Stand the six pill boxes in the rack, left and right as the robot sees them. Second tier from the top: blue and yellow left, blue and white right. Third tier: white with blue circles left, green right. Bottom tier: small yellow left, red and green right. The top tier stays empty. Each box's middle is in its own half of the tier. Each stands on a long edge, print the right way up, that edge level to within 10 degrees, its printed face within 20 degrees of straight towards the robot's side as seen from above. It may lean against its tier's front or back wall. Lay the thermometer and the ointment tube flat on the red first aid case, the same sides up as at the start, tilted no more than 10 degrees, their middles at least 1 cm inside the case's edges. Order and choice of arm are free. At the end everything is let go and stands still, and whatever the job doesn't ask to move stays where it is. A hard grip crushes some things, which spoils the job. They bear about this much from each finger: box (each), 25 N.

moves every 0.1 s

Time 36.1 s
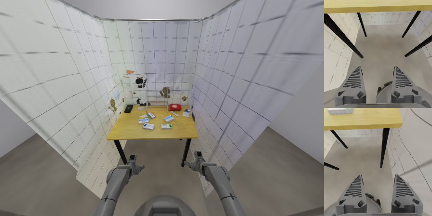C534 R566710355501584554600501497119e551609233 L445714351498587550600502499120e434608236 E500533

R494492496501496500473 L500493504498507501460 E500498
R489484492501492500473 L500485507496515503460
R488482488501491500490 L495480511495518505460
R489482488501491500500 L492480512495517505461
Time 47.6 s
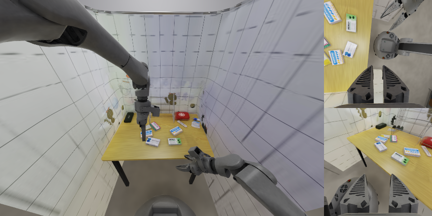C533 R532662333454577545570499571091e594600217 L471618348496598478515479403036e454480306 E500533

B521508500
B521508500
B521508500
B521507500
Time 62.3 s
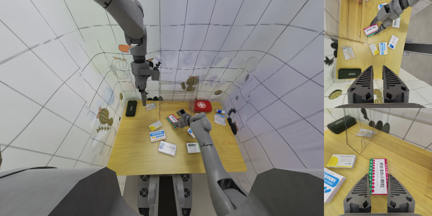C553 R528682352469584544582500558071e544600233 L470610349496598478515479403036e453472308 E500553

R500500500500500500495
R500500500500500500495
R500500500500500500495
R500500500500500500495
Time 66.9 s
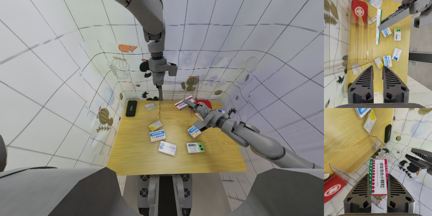C553 R542621357456539581439421504068e618568213 L503607359508599489506489401036e459475309 E500553

L612489509506502486500e523520508
L601486501503501486500e520519507
L578488496501499488500e516516505
L547493495500499493500e510511503
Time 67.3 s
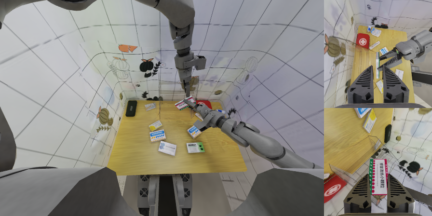C553 R542621357456539581439421504068e618568213 L539601360526596494503493400036e466481311 E500553

L517498497e504506502
L502502500
hold
hold
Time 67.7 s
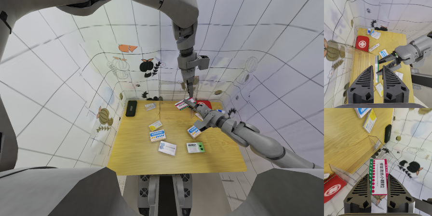C553 R542621357456539581439421504068e618568213 L544601359528596494503493400036e467483312 E500553

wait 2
L501506500
L503511500
L504513501500499500500
L504513501
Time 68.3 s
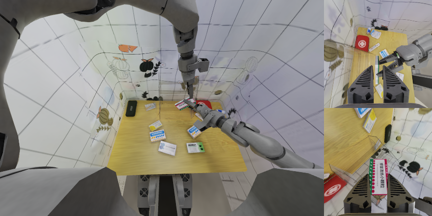C553 R542621357456539581439421504068e618568213 L545604359528596494504493400036e468485313 E500553

L504514500
L504514499
L504508499499500500495
L503503500499500500495
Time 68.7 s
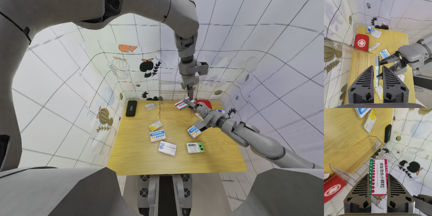C553 R542621357456539581439421504068e618568213 L546608359527596493504492400034e470488314 E500553

L502501500500500500495
L500501500500500500495
L500500500500500500495
L500500499500500500495
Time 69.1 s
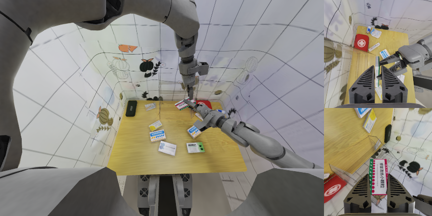C553 R542621357456539581439421504068e618568213 L546608359527596493504492400024e471488314 E500553

L500500499500500500495
L500500500500500500495
L500500500500500500495
L501500500500500500495
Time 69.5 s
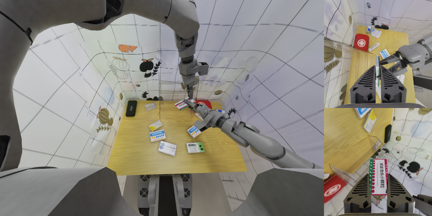C553 R542621357456539581439421504068e618568213 L546609359527596493504492400015e471488314 E500553

L501499500500500500495
L501499499500500500495
L501499499500500499495
L500500499500500500495
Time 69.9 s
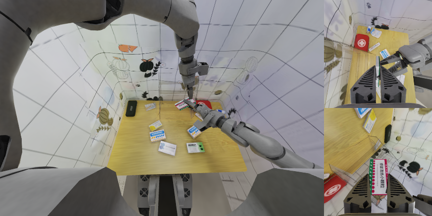C553 R542621357456539581439421504068e618568213 L546609359527596493504492400014e470488314 E500553

R500499500500500500540 L500500499500500500508
R500500500500500500540
R500500500500500500526
R500500500500500500508
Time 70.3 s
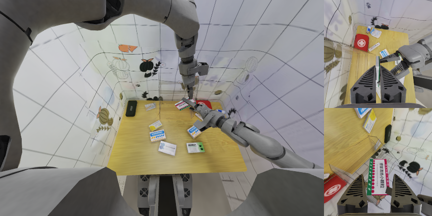C553 R542621357456539581438421504109e618568213 L546609359527596493504492400013e470488314 E500553

hold
hold
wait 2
R506490489 L500490515508500500500
R512481478 L499480530515501500500
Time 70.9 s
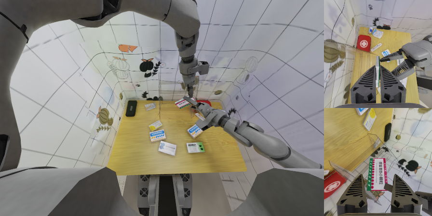C553 R545616356456538582438422502112e618565211 L546607363527596500504499400013e469486313 E500553

R509487470 L497478531516501501500
R507494470497500501500 L497481528514500500500
R503498481 L498489514507500500500
R500503490 L498496504
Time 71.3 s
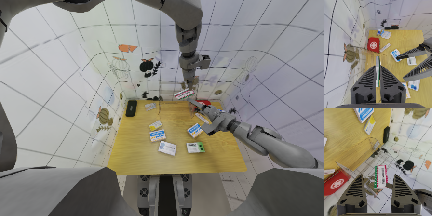C553 R547613348456539581438422504112e618559202 L545601371527595515504514401013e466481311 E500553

R500501497
hold
hold
R499501500e499501500
R495503502499501503500e499506503
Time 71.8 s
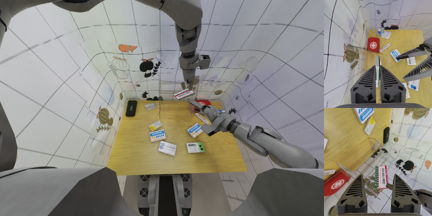C553 R546614347455539581439421504112e618560202 L545600371527595514504514401013e466481311 E500553

R490506506497501505500e498512508
R486507511496502506500e498518515
R479509513495502506500e497522520
R475510515494501506500e497524526
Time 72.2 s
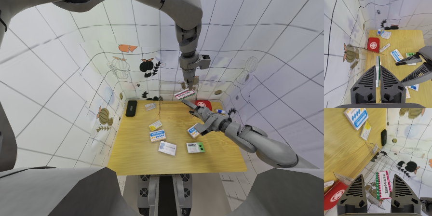C553 R538620349453542578446417513112e617566208 L545600371527595514504514401013e466481311 E500553

R471510517493500506500e497525531
R467512515492499506500e497524535
R464512514491498505500e498521539
R465513511491497503500e498518542
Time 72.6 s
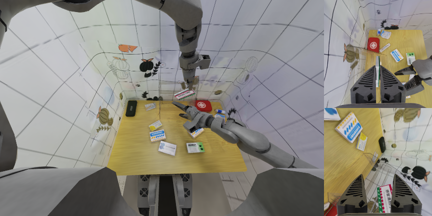C553 R524628350448549570452415523112e615574219 L545600371527595515504514401013e466481311 E500553

R467513509491496501500e499515543
R470515505490496500500e499511543
R475514504491496498500e500507542
R482514502492496497500e501503539
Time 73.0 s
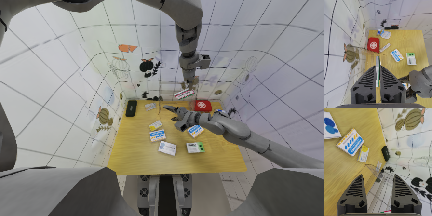C553 R508639348442561555450421535112e615579236 L545600371527595515504514401013e466481311 E500553

R488512502493496496500e501500535
R494512501493497495500e501498531
R497509501495497496500e501497526
R500506503497498497500e502496519
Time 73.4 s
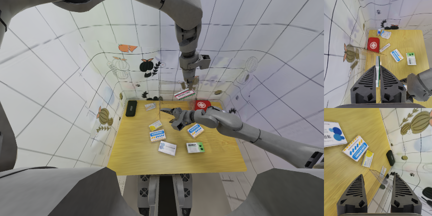C553 R505645345443569545444427540112e615579247 L545600371527595515504514401013e466481311 E500553

R502504502498499497500e501497512
R502501503e500499505
R502500502
hold
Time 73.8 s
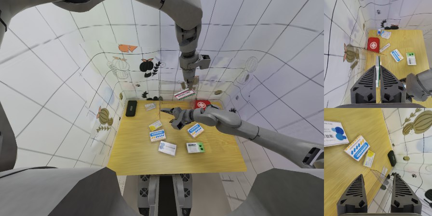C553 R505645346444570544442429540112e615579250 L545600371527595515504514401013e466481311 E500553

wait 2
R500502502498502501500e499501502
R495506504495503502500e494505507
R488511508492505504500e488510515
R478515511489507505500e481514523
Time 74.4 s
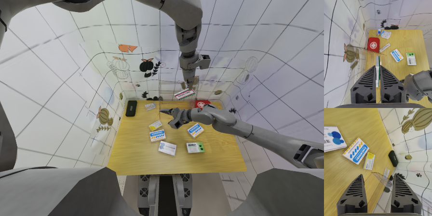C553 R501650346443572539447431550112e612581254 L545600371527595515504514401013e466481311 E500553

R470517512486507505500e475515533
R461517511483506505500e469513542
R455517507482504503500e465509549
R453516502482502500500e461503555
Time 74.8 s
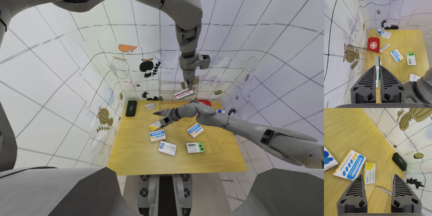C553 R486662344442579522454447571112e600585270 L545600371527595515504514401013e466481311 E500553

R455514497482501496500e459495558
R463512495483500492500e457487560
R475510496486499488500e457479559
R489507501489498485500e459472555
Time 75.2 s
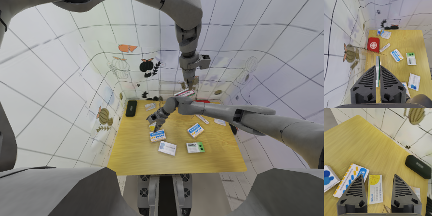C553 R474671336454589498448475582112e585580292 L545600371527595515504514401013e466481311 E500553

R502503508492499483500e461467549
R513500515495501482500e465465542
R519496520498502483500e470465534
R520492523500502486500e476469526
